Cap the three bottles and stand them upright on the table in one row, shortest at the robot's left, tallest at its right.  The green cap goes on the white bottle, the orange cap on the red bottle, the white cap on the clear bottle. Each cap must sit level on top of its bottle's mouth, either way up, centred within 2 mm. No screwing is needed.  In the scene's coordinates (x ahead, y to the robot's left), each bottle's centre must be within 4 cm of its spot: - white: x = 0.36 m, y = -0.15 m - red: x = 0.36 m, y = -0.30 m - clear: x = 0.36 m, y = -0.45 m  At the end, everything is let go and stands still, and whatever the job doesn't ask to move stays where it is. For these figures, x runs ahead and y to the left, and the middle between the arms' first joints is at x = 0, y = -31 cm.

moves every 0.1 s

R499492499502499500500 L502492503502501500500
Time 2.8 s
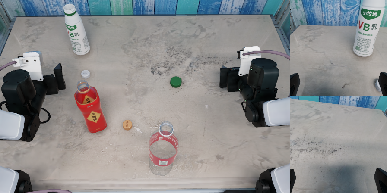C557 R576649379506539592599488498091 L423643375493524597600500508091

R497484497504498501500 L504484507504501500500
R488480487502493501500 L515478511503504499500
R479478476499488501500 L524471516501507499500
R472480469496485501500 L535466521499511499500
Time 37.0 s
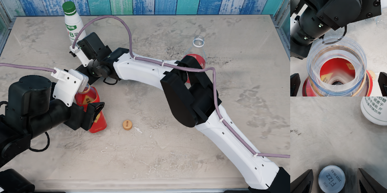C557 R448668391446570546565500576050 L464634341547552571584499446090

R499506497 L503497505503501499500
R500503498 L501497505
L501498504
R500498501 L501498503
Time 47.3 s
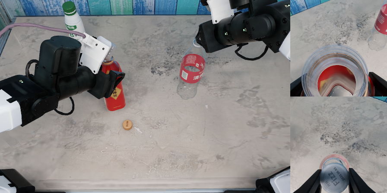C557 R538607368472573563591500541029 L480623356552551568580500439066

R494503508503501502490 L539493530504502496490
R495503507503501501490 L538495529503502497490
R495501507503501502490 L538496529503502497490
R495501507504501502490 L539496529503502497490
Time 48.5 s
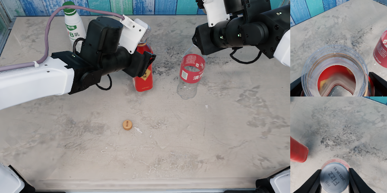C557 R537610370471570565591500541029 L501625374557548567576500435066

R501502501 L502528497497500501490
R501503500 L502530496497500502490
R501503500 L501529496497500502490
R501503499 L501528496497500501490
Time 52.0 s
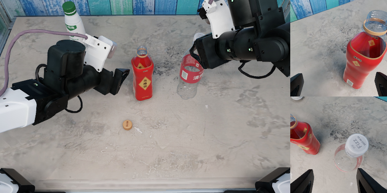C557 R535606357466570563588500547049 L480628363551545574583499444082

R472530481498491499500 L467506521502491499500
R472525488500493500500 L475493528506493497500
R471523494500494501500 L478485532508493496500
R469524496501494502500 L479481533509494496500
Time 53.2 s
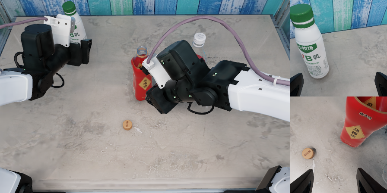C557 R506638345455578544570499572049 L448629391521534592597500478082

R462525492501490503500 L476480531511493498500
R463527491501490502500 L479484528509494499500
R463528491501489502500 L481487526508494499500
R467529490501490503500 L484488523507495499500
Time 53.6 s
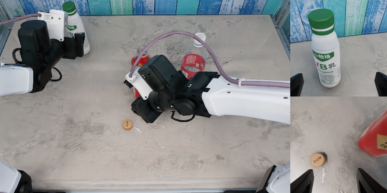C557 R496648343453579540564499577049 L442630398516531594599500483082

R472526491501491503500 L487488520507496499500
R477521492501492503500 L489488517507497499500
R481512494501493503500 L491486514506497499500
R485511494501494503500 L493485512506498499500
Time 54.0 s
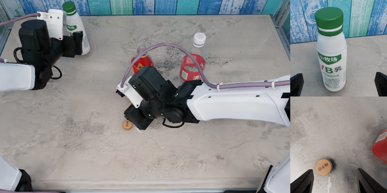C557 R492654342451578538560499580049 L440632401514530594599500486082

R487511493500494503500 L494484510506498499500
R489514492500494502500 L494485510505498499500
R490514491499494502500 L493487509505498499500
R490513491499495502500 L493487509504498499500
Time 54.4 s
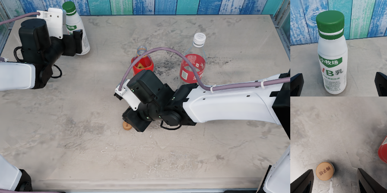C557 R490657342450578538559499581049 L440631402513529595599500486082

R490511492500495502500 L493488509504498499500
R490511491500495502500 L494488509504498499500
R491512491499495501500 L494489509504498499500
R493509492499495501500 L494488508504498499500
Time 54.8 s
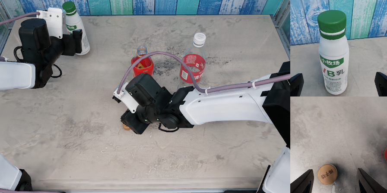C557 R489660341449578537558499581049 L440631402513529595599500486082

R494506493499496501500 L494487507504498499500
R494504493500496502500 L494486507505498499500
R495503493499496502500 L494486507505498499500
R495504492499496501500 L496488506504499499500
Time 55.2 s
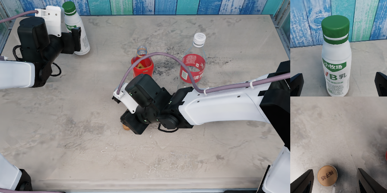C557 R488660341449577537558499582049 L439630403512527595599500487082

R496504492499496501500 L498493504
R496504493499497501500 L500497502
R498504495
R498502498
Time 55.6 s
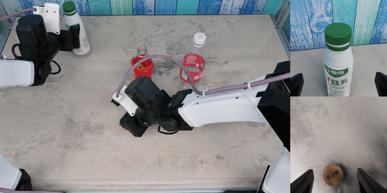C557 R487662339447577535555500583049 L438628404512525596599500488082

hold
hold
hold
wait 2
R500512499 L501508512
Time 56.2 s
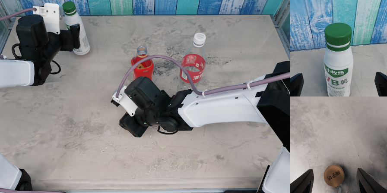C557 R487662339447577535555500583049 L438628405512525596599500488082

R499524498 L502516524
R500523498 L502515522
R500516500 L502515520
R497503503 L502508519
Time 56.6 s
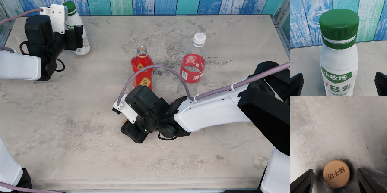C557 R488669338448579533554500584049 L438635412511527596599500488082

R496499504502501502500 L502505523
R499501503 L501504515
R501503502 L501505511
R501502502 L502503510
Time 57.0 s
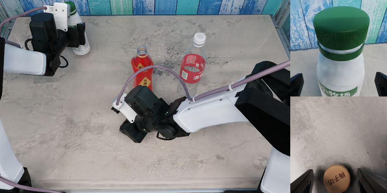C557 R487669338447578534554500584049 L439637417511526596599500489082

R501502502 L502503512
R501502501 L502504510
R502502501 L502505508
R502502501 L502505507
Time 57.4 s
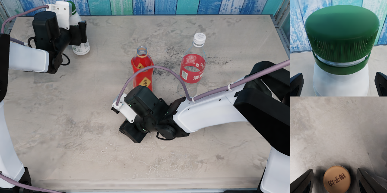C557 R487670338447578534554500584049 L439638421511526596599500489082

R502503501 L502505508
R501502501 L502505508
R501502501 L502503505
L501502502
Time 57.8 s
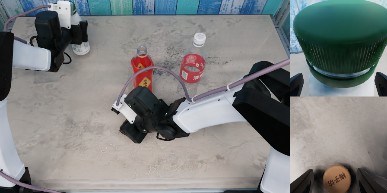C557 R487670338447578534554500584049 L439639423511526596599500489082

hold
hold
R501501501500500500468 L501501500500500500460
R501500501500500500468 L501501500500500500460
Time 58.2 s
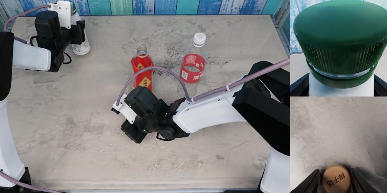C557 R487670338447578534554500584032 L439639423511526596599500489058

R501500500500500500483 L501501500500500500479
R501500500500500500489 L501501500500500500488
R501500500500500500489 L501501500500500500488
R500499501500500500489 L501501500500500500488
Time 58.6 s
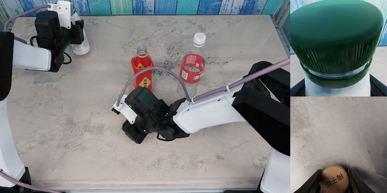C557 R487671338447578534554500584029 L439639423511525596599500489054

R496489503502500503490 L501496500
R493478506503500505490 L501491499
R490464508504500507490 L501486499
R487450509506500509490 L501482499
R490437511506501508490 L501480499
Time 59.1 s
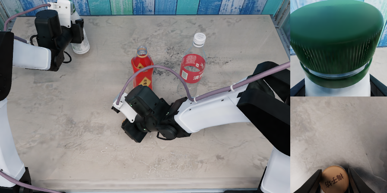C557 R486667339445576535554500584029 L439639424511525596599500489054

R494430512505502507490 L501477498
R501431513503503505490 L501475497
R508437512501504502490 L501472496
R515443512500506500490 L500471495
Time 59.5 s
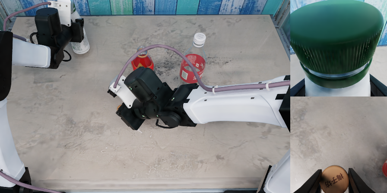C557 R484651341441571539555500584029 L439639424511527596599500489054

R519445513499507499490 L500470495
R522444512499508499490 L501472496
R523443512500508500490 L501474496
R524442512500509500490 L501476496
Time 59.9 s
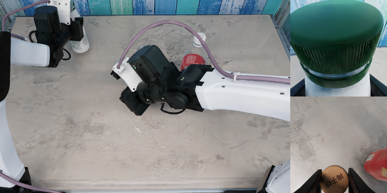C557 R488638345444572541559500581029 L439637424511527596599500489054

R525442511500509500490 L500476496
R525442511500510500490 L500476496
R526442511500510500490 L501475496
R528446516499511499490 L501477497
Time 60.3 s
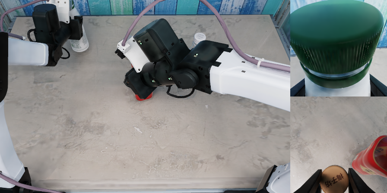C557 R492624348446572544563500577029 L439635423511527596599500489054

R530450520499511498490 L501484498
R526463515499509498490 L500494499
R524475516498508497490 L500504499
R521486516496507496490 L500506500
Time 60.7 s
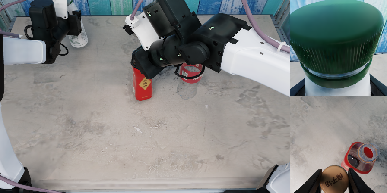C557 R497612355450572548569500572029 L439630423511525596599500489054

R519486521496507496490 L500505500
R514488516497505497490 L500503500
R511493511498503497490 L500503500
R510496508498502498490 L500503500
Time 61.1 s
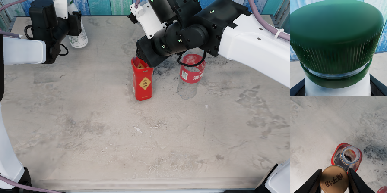C557 R500612360455575548573500568029 L439630423511525596599500489054

R509496510498503498490 L500503500
R508495512499502498490 L500503500
R507493511499502499490 L500503500
R507493510 L500503500
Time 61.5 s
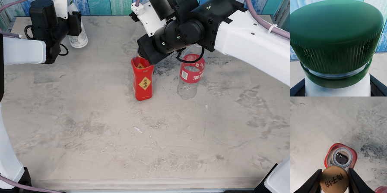C557 R502613363457577548575500566029 L439630423511525596599500489054

R507493509499502499490 L500503500
R506492508 L500503500
R504491505 L500503500
R505490503 L500502500
